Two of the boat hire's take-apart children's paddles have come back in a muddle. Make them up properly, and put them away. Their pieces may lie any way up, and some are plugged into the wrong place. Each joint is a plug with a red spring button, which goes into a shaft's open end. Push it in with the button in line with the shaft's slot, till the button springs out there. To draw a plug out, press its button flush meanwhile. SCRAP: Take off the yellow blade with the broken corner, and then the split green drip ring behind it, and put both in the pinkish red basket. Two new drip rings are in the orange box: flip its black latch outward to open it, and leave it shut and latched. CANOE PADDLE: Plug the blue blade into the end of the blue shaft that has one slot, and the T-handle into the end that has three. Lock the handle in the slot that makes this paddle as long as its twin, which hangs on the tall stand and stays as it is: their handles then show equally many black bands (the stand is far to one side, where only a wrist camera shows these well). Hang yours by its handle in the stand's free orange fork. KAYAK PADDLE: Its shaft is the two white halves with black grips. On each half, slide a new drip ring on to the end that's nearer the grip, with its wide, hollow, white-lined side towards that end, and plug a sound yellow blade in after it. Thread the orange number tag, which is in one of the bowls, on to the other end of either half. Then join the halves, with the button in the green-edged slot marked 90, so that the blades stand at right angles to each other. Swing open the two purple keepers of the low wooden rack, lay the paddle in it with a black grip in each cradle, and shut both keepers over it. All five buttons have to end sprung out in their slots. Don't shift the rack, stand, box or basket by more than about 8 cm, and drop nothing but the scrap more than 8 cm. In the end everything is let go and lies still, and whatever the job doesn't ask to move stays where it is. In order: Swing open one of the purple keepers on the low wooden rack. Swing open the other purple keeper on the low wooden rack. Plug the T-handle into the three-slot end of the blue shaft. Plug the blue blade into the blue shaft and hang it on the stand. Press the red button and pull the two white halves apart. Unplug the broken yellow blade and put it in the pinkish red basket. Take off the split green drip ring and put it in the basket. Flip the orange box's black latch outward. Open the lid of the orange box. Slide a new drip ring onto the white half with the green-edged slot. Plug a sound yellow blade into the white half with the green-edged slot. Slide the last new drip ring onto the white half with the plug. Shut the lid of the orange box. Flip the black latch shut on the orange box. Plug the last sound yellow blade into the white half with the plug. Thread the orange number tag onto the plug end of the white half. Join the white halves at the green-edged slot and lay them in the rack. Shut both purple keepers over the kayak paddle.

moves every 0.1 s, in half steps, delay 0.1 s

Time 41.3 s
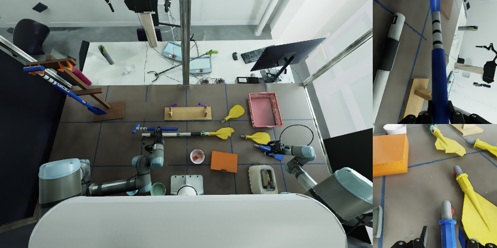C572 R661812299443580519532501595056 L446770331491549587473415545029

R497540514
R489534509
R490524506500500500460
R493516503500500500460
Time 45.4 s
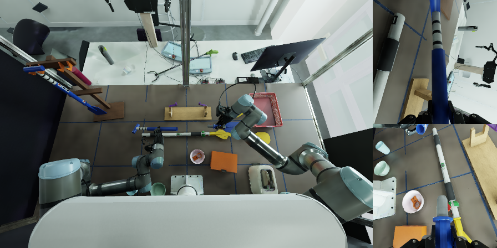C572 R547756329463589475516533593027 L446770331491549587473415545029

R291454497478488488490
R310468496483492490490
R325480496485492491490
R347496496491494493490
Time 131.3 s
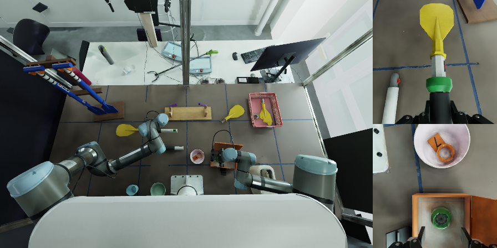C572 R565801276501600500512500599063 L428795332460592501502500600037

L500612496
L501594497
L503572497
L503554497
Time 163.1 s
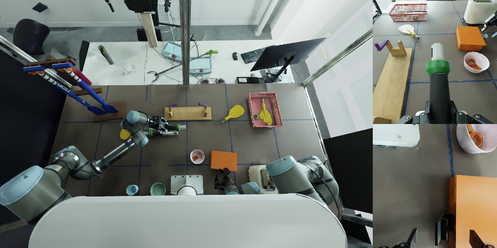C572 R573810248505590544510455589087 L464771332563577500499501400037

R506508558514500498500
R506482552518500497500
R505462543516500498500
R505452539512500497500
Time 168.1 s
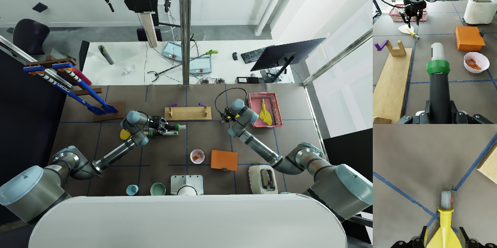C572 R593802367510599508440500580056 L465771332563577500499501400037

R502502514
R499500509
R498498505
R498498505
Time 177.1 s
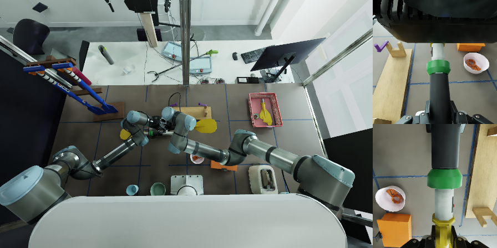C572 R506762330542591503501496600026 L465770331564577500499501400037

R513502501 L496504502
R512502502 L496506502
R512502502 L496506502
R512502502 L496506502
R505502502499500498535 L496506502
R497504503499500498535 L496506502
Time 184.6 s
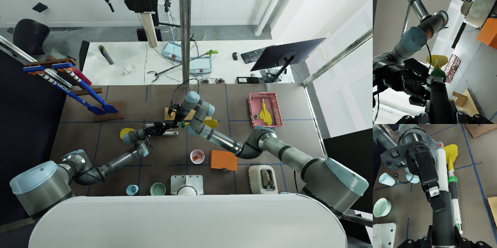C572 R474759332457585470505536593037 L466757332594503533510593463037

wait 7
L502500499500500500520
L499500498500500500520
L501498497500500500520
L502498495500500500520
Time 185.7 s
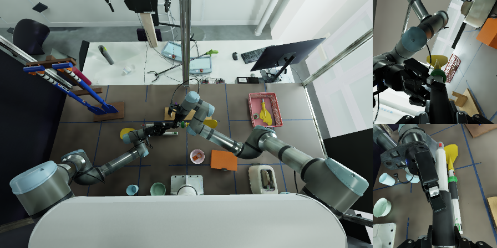C572 R474759332457585470505536593037 L466757332594503533510593464043

L500488468500500500514
L497478441
L505470396487492510500
L513464363476486516500
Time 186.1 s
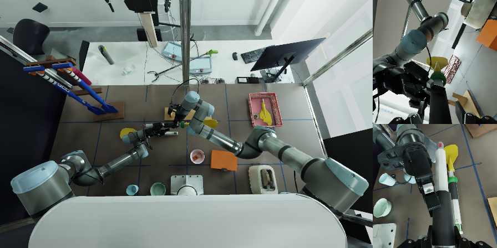C572 R473759331457585470505536593037 L466755329594503533510593463057

L530480369455470532500
L544498387436458544500
R526504511505500507490 L556518414420448552500
R551508520511500511490 L562532436411442558500
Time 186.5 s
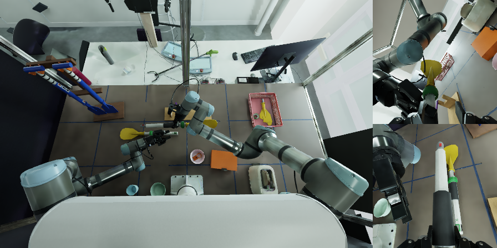C572 R473759332456585470505536593037 L471753313588523542504584446057

R597516536520502522490 L562542451408440561500
R633524549526504531490 L563548459407438562500
R665528560531504539490 L565552463404436565500
R685530567535504544490 L567554464402432566500
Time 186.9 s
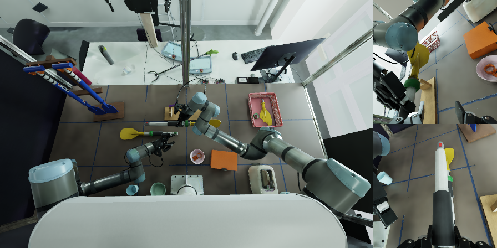C572 R483760335450583476503530596037 L478757308571553546502564423057

R695530569539504547490 L572558460399430570500
R699530570539504547490 L576560458395428571500
R685526562535504544490 L584566453391426573500
R671526558531504539490 L594570449390424575500
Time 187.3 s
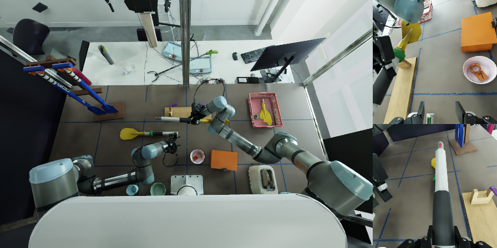C572 R504764344435575489500515599037 L487764304545582535509535407057

R639522545526504532490 L611588439392426574500
R612518536520502527490 L625600431399428570500
R576512523513502516490 L636616427424444553500
R549508514508502510490 L643632426446460537500
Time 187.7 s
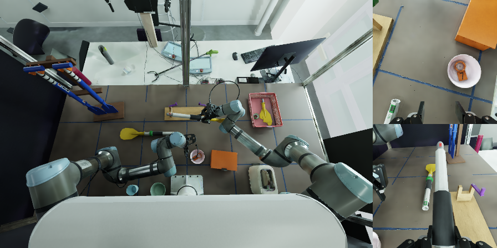C572 R523766351424564498500502600037 L501778297508600498536495407057

R527506508504502505490 L636634431468476522500
R515504505 L626634433481486512500
R510504503 L603614445490494506500
R507504501 L581594456495496504500
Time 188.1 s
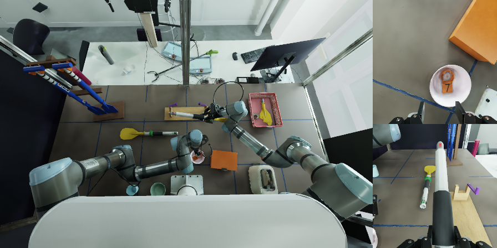C572 R526767352422563500500501600037 L517794289500599485546487412057

R504504500 L553564472
L534538482
L518520491
L509510496
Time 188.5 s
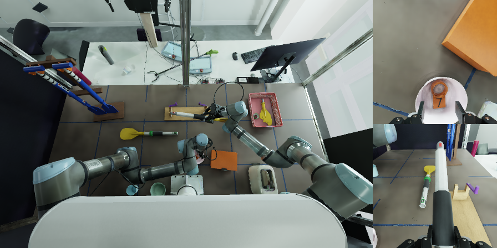C572 R527767352422563500501500600037 L523801286499599484546486412057

L506504498
L504502498
hold
hold
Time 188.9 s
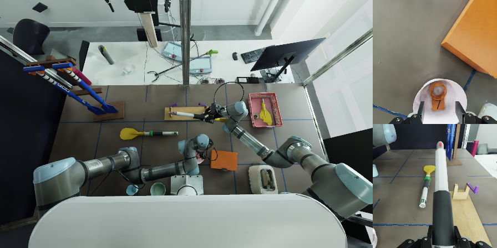C572 R527767352422563500501500600037 L524802285499599484547486413057

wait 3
L499524498
L500548494500496500500
L501570491
L500586489500494500500
L497586488500494500500
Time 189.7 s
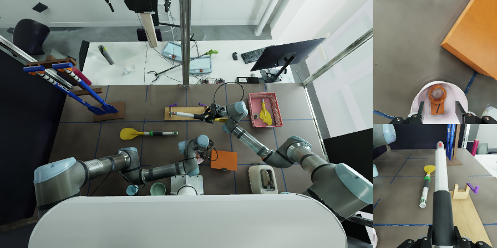C572 R527767352422563500501501600037 L524807284500599484548486413057

L495580489500494500500
L496564491
L495550493
L496536495500498500460
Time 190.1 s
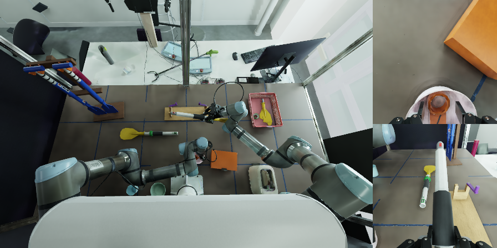C572 R526767352422563500501501600037 L525816283500599484549486414057

L495524498500498500460
L495514498500498500460
L496508500
L496504500501500502460
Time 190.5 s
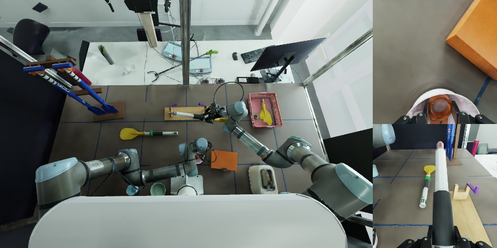C572 R526767352422563500501501600037 L525818283501599484550486414043

L494502500501500502460
L494502500501500502460
L494502500
L494502500
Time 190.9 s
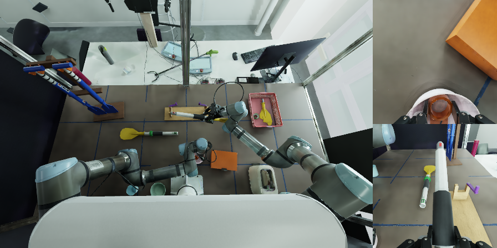C572 R526767352422563500501501600037 L525818283501599485550487415043

L496502500
L496502500
L496502500
L496502500
L497502499
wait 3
L498472501
L498442501
L496388502
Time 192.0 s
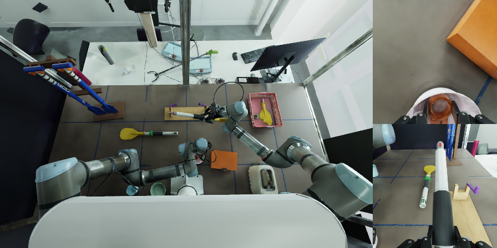C572 R526767352422563500501501600037 L524817283500599485550487415043

L495342504501502497490
L467314515505506485490
L441300524508510473490
L399314539517516456490
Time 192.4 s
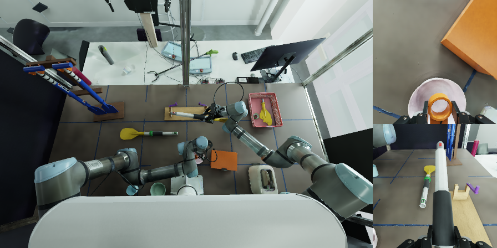C572 R526767352422563500501501600037 L523801283501599485549487414043

L364332549522522443490
L338350558527526433490
L322362562530530425490
L312368564531532422490
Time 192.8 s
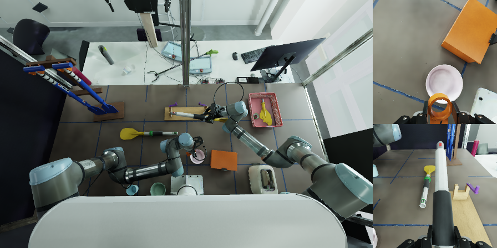C572 R526767352422563500501501600037 L508782289521597492539484409043

L307372562532532420490
L303372563532532420490
L303374563534532419490
L307376577532532420490
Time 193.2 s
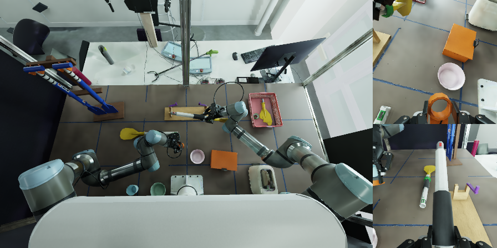C572 R526767352422563500501501600037 L483765298555583500520486403043

L312378590531530422490
L331388619527526428490
L345396644524524436490
L377410669519518447490
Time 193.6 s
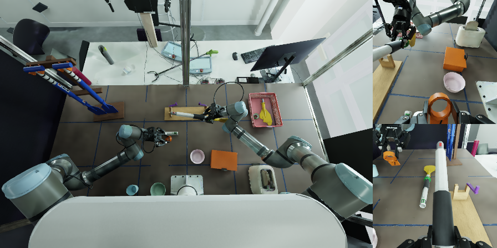C572 R526767352422563500501501600037 L463751310579562501506494400043

L406422688512514456490
L435436691508508467490
L456446689505506474490
L484458673502504480490
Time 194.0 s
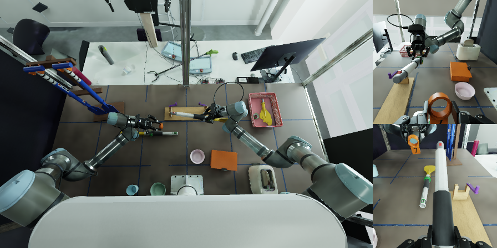C572 R526767352422563500501501600037 L453744329588548500501498400043

L508470657502502484490
L538486614502502488490
L560502579501502491490
L568510545
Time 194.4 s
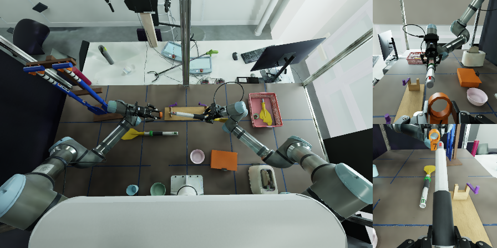C572 R526767352422563500501501600037 L453741348591542499499499400043

L571514525
L563516511
L550512506
L534508503
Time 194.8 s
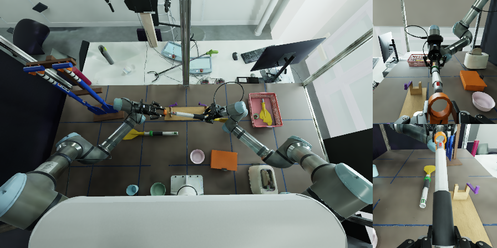C572 R526767352422563500501501600037 L461743352592540499499499400043

L522504502
L513502501
L509500501
L506498500
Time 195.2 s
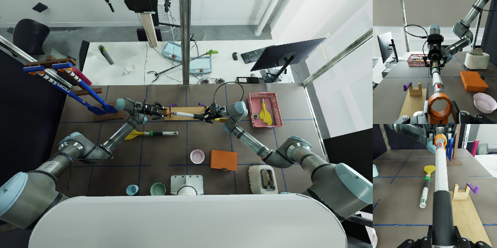C572 R526767352422563500501501600037 L463743352592540498499499400043

L504498500
L504498500
hold
hold
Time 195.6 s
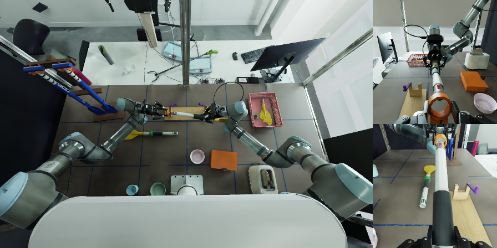C572 R526767352422563500501501600037 L464743352592540498499499400043

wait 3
L512500497
L526500496
L545506494
L560512495
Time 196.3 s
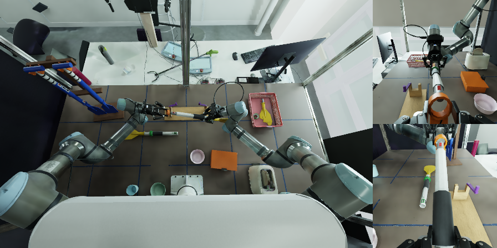C572 R526767352422563500501501600037 L466743352592540498499499400043

L568518496
L568520498
L560520499
L552518500
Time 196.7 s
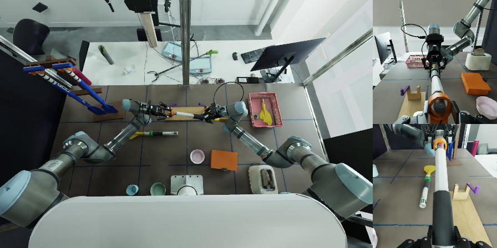C572 R526767352422563500501501600037 L474745352592540498499499400043

L550518501
L550520501
L546518501
L541516500
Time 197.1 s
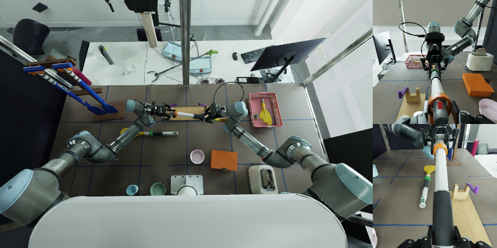C572 R526767352422563500501501600037 L479747352592540498499499400043

L528510499
L517506499
L509504501
L504502500
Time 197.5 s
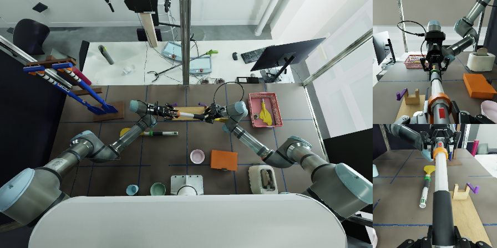C572 R526767352422563500501501600037 L483749352592540498499499400043

hold
hold
hold
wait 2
L500500500501500502520
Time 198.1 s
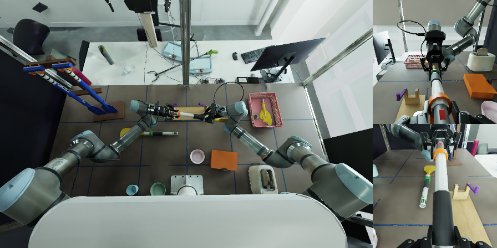C572 R526767352422563500501501600037 L484749352592540498499499400043

L497500499501500502520
L497498499501500502520
L495498498500500500520
L465488499500500500514
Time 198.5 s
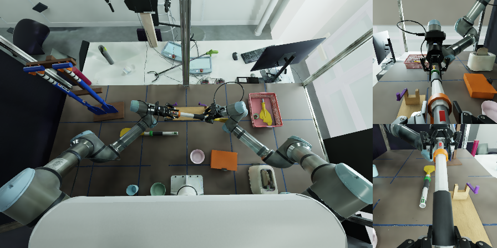C572 R526767352422563500501501600037 L484749352591540498499499400062

L440476501
L387470499500500504500
L347468496499500509500
L329520479501500523500
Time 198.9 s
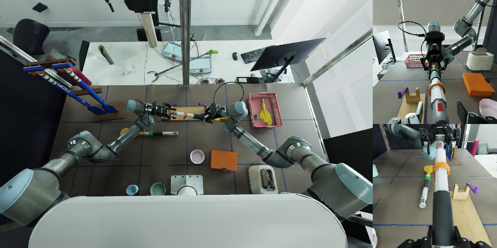C572 R526767352422563500501501600037 L477747352591541498499499400062

L326570465500498537500
L336622453500498548500
L343654443501498556500
L349674438500498558500
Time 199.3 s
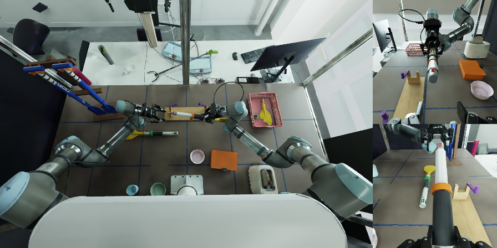C572 R526767352422563500501501600037 L455755348584555499500499400062

L354686434501500560500
L357690431499500561500
L357692431500500563500
L368676437500500558505
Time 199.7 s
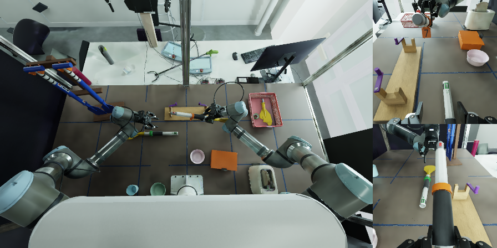C572 R526767352422563500501501600037 L440775341570572500500500400062

L379662442500500554505
L400630452500500543505
L419604462501500534500
L446570473501500523500
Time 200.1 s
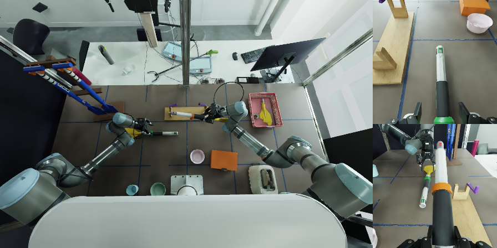C572 R526767352422563500501501600037 L426794334552585500501500400067

L465544484502500514500
L481524491501500508500
L490512496
L495506498
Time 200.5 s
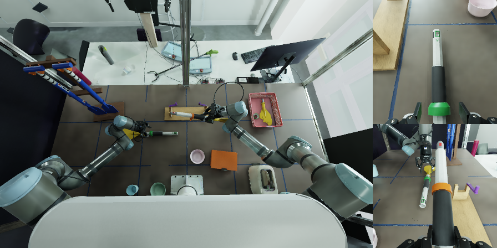C572 R526767352422563500501501600037 L421801332545589501500500400067

hold
hold
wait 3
L513520501499500492500
L526542500498500484500
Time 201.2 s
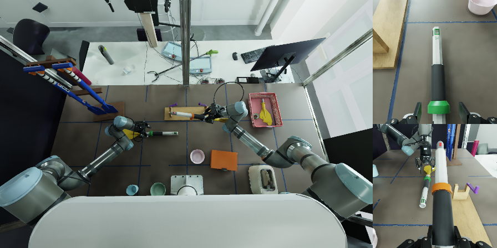C572 R526767352422563500501501600037 L420801332545589501500501400067

L537562500497500482500
L545574499497500482500
L543572500499500487500
L541566500499500492500
